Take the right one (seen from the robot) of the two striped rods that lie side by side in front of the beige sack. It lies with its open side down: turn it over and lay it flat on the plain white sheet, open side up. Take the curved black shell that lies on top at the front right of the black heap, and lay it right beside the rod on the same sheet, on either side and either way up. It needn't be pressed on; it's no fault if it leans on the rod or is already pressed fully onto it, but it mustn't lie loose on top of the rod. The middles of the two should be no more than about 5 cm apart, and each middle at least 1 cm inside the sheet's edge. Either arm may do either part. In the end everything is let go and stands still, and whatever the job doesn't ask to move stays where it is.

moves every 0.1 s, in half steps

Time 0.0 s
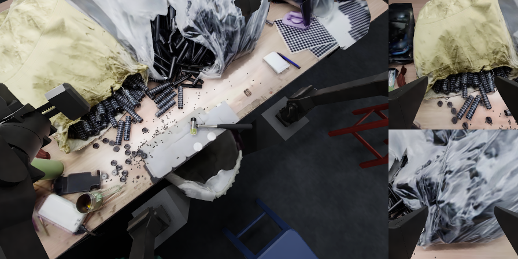C574 R537584378455567559579500561087 L414581288456564563582499558085

L504512502498504500460
L506524502496506498460
L508530503494508498460
L508528501496508498477
L506520502496508498500
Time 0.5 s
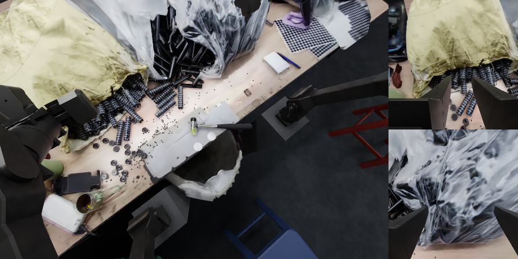C574 R537584378455567559579500561087 L416587288460566563585500553027

L508520501496508498500
L508524503496508498500
L510530503496508498500
L508526503496508498500
L508528501496508498500
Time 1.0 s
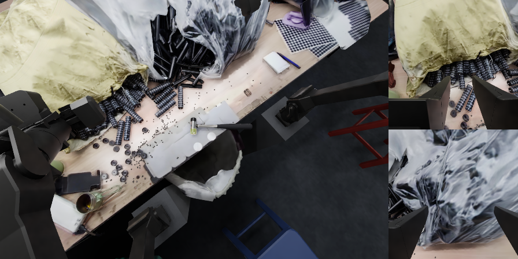C574 R537584378455567559579500561087 L418593289465570563588501547028

L508528501494508498500
L506522502496506498500
L506522502496508498500
L508526503496508498500
L508530503496508498500
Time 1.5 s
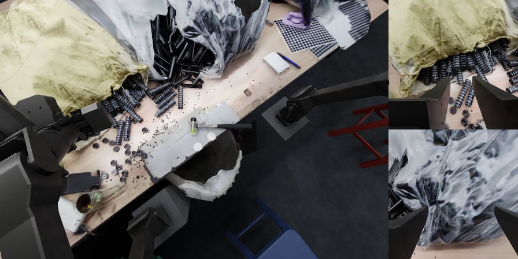C574 R537584378455567559579500561087 L420599289471572562591501541028

L506528502496508498500
L508528501494510498500
L508528503494510500500
L508530501494508498500
L506518502
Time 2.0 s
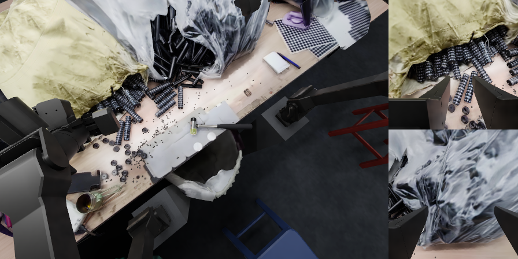C574 R537584378455567559579500561087 L422606289476576561594502534028

L506518502498506498500
L506524504496508498500
L508530501494508498500
L508528501496508498500
L508530501496508498500
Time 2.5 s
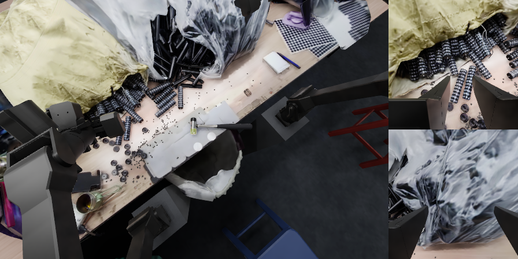C574 R537585378455567559579500561087 L424612290481578559596502528028

L508530503496508498500
L510530503494508498500
L506520502496506498500
L506518502498506498500
L506522502496508498500
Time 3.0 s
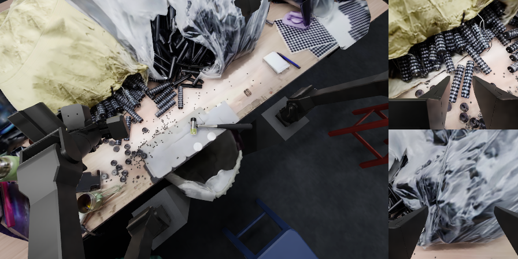C574 R537585378455567559579500561087 L426618290486580558597501523028

L508528501494508498500
L508528503496508498500
L508530503496508498500
L508528501496508498500
L508528501494508498500
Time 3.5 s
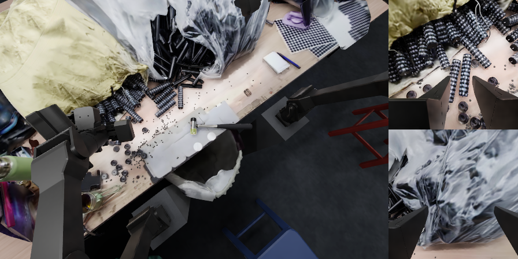C574 R537585378455567559579500561087 L428626290491583555599501516028

L506518502496506498500
L506514502498506500500
L506518502498506498500
L506520502496506498500
L504518502496504500500
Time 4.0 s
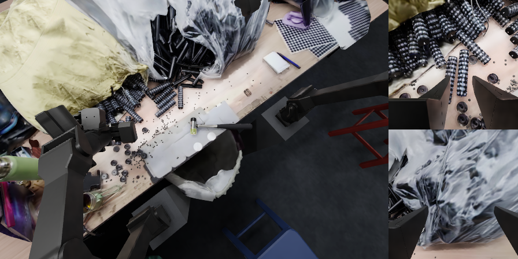C574 R537585378455567559579500561087 L430630291494585553599500511028

L504516502498504500500
L502512500498504498500
L504510500
L502508502498504500500
L504510502
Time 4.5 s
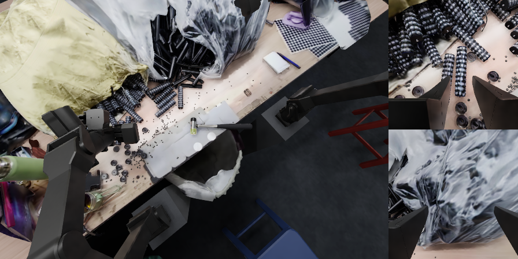C574 R537585378455567559579500561087 L431633291497586551600500508028

L502510502
L502508502498502500500
L502508502
L502508502500504498500
L502510500
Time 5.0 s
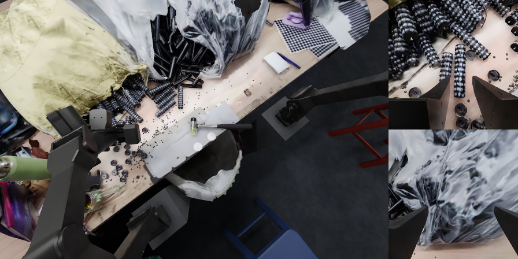C574 R537585378455567559579500561087 L431635291498586550600499505028

L502508500498502500500
L502508500498502500500
L502510500
L502510500498504500500
L502506500
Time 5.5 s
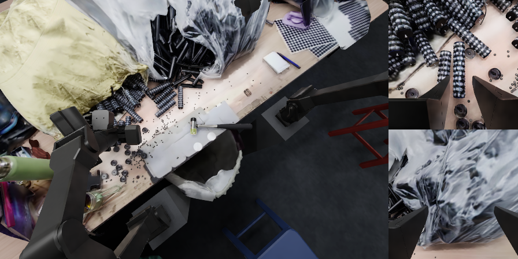C574 R537585378455567559579500561087 L432637291499587549600499503028

hold
hold
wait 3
L500510500
L500518502
L502520502500498500500
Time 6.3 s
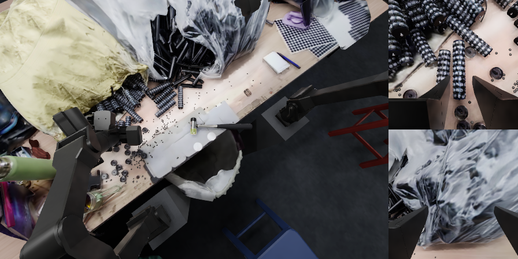C574 R537584378455567559579500561087 L432639291499587549600499502028

L500518500
L500518500
L500510500
L502510500
L500512500
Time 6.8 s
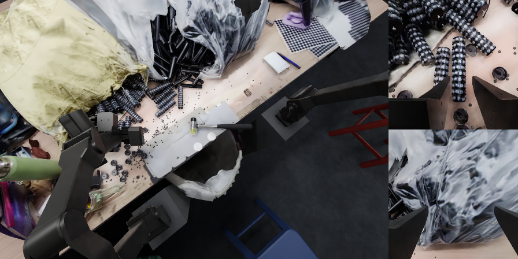C574 R537584378455567559579500561087 L432643291499587549600499503028

L500512500
L500510500500498500500
L500510500
L500510500
L502510500
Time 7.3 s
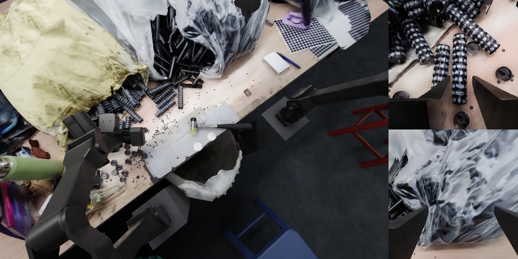C574 R537584378455567559579500561087 L432645291499587549600499504028

L502510500500496500500
L502508500
L502508500500494500500
L502506500
L502508500500496500500
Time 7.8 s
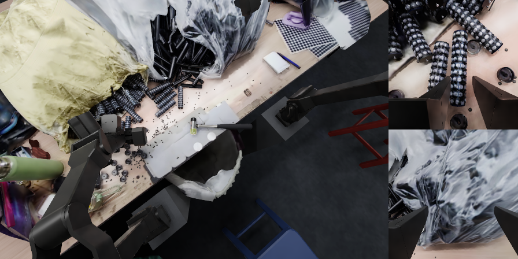C574 R537584378455567559579500561087 L433647291497587549600499508028

L502508500500494500500
L502510500500494500500
L502506500
L500502500500498500473
L500502500500500500473
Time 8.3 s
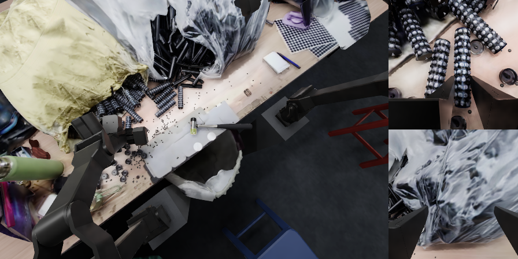C574 R537584378455567559579500561087 L433648291495587549599499511017

L500502498500500500483
L502502498500500498484
L502500500500500500484
hold
hold
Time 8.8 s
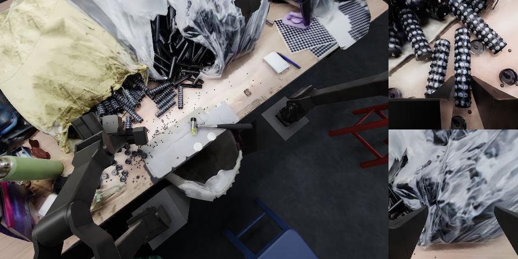C574 R537584378455567559579500561087 L433648291495587549599500511017

hold
hold
R493504492496500504460 L500488500500498496490
R489506485491500509460 L502476500501498492490
R486508479487498509471 L500468500503496490490
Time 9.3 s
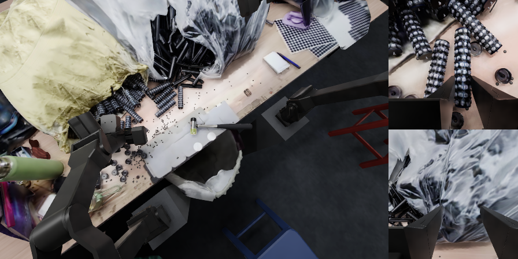C574 R535585376453568556579505561042 L433646291498587549599496512017

R484508479489498509493 L498468502505496490490
R489504485492500507508 L500476502504498494490
R491506487492500507500 L500476504503496492490
R489506483491498509500 L504472506505496490490
R486506481489498511500 L506468506505496488490
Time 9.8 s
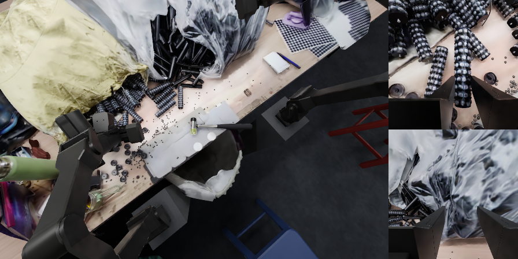C574 R532587372448569550578515560041 L434640291503586552598487515017

R486508481489500509500 L506468504505496488490
R486508481491500509500 L504468504505494488490
R491506487492500507500 L504476504503496490490
R491506487491498507500 L510480505503494490490
R489504483491498509500 L517478507503490490490
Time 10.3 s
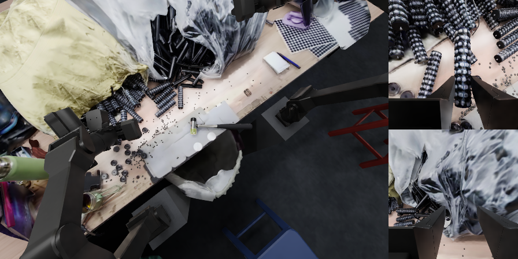C574 R530589368444569545577525559041 L436634292509583554595477519017

R486508479489498511500 L521476508503488490490
R486510479489500511500 L521478510503488488490
R484508481489500509500 L521480508503490488490
R484506481489500509500 L523480510505490488490
R486506479489498509500 L523482510505488490490
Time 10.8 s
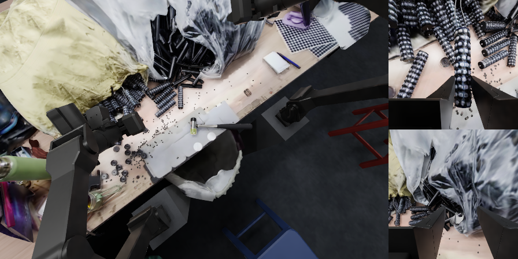C574 R526591363438568538575537555041 L441629294512581557590467528017

R486508481489498511500 L525486510505488490490
R484508481489498511500 L525488510505488490490
R486508481489500509500 L523486510505488490490
R486506479489500509500 L523488510505488488490
R484508477487498511500 L525486510507488487490
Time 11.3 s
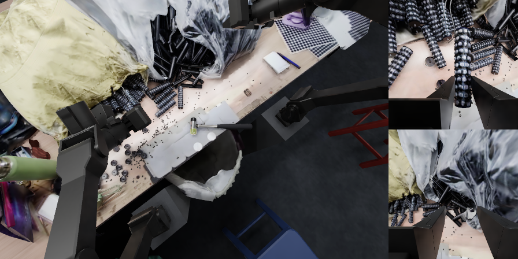C574 R523593358432566532571548551041 L448626296514577562583457536017

R484508477487498511500 L527486510507488487490
R484510477487498511500 L527486510507488487490
R489506485491500509500 L519492507505492490490
R489508483489500509500 L517490507507492489490
R486508479489500509500 L521488508509490489490
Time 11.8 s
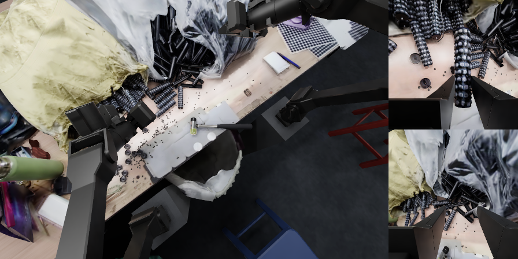C574 R519595354427563525567559546041 L453624298516572567575447540017

R482508475487498511500 L525486510511488485490
R482508477485498513500 L523486510511488485490
R482508475485500513500 L523488508509490485490
R482510475487500511500 L523488510511492485490
R484508475487500511500 L521488508511492485490
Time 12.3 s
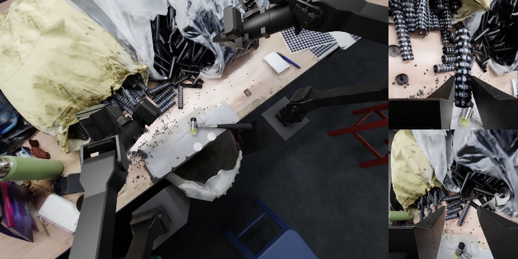C574 R515597348421558518560570538041 L459621300518564574564435541017

R484508477487500511500 L523488508511492485490
R489506485491500509500 L515490507507494491490
R487506483491500509500 L513490507507494489490
R486506479489500511500 L515492507509494487490
R484510475487500511500 L521490506511494485490
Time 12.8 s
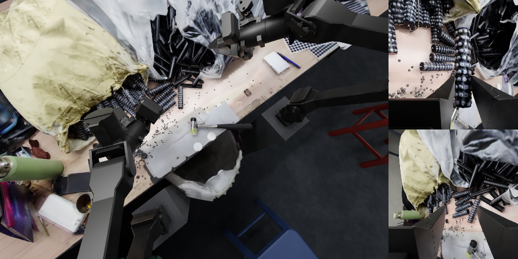C574 R511599343416553514554578530041 L464619302520557580553425540017

R484510477487502511500 L521488508511494485490
R487506483493500509500 L514492505507496489490
R489506485491500509500 L512490505507496487490
R486508481489500511500 L517488507509496485490
R482508475487500511500 L521488508511496483490
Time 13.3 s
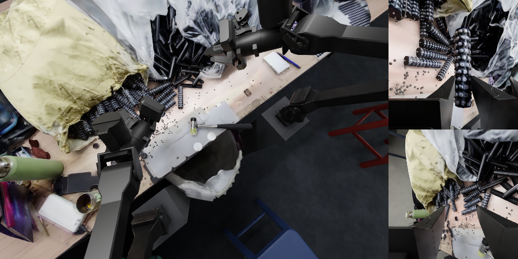C574 R508601338412546510547585522041 L468617304523548584543417536017

R482506475487500511500 L523488508511496483490
R491506485491500507500 L512490505507498489490
R491506485491500509500 L512492505507498487490
R486508481489500511500 L515488509509498485490
R482508475487498513500 L523488508511498481490
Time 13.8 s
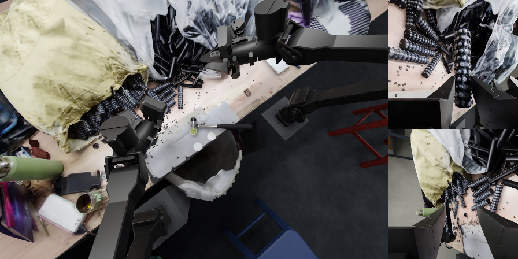C574 R504602333408539506540591514041 L472615305527539588531410531017

R484508479487500511500 L521488508511498481490
R484510477485498511500 L523488508509500481490
R484510477485498511500 L523486508509500481490
R484510477485498511500 L523486508511500481490
R484508479487496511500 L521490508509500481490
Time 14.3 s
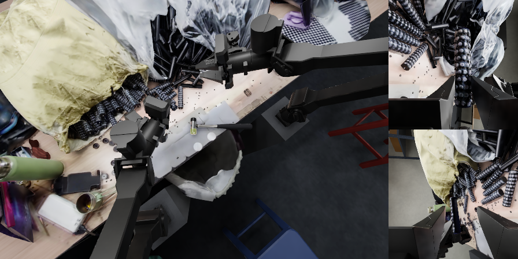C574 R500605328405530501530595503041 L478612307532527591516404523017

R486508481489498511500 L519488509507502483490
R489506483489498511500 L519488507507502485490
R489506483489498509500 L519490507507502485490
R489506487491498507500 L517490507505502488490
R491506487492498507500 L514492505503502488490
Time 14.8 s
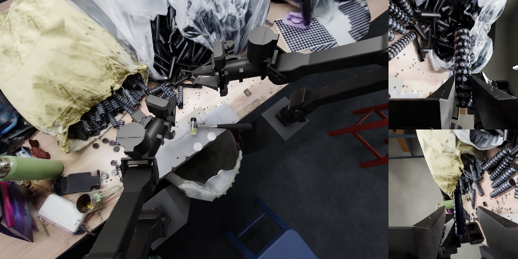C574 R497606323403523497523597495041 L483610308537519591504402519017

R493506489492498507500 L512494505503502490490
R495504492494498504500 L508494503504502494490
R493502492494500502500 L508494503504500494490
R493504492496500502500 L508496503502498494490
R495504490494500504500 L510494503501498492490
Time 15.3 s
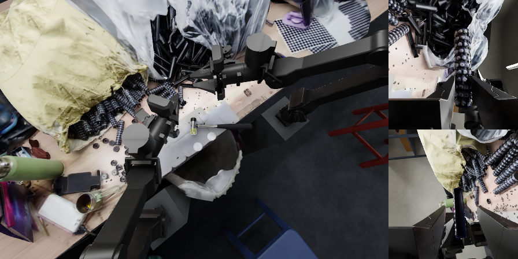C574 R496607321402519496519598491041 L485609309538515591498401517017

R495504492496500504500 L508494503504498494490
R495504492496498502500 L506494504504498494490
R496502494496500504500 L506494504502500494490
R495502492494500504500 L508496503502500494490
R495504492 L508496503502498494490
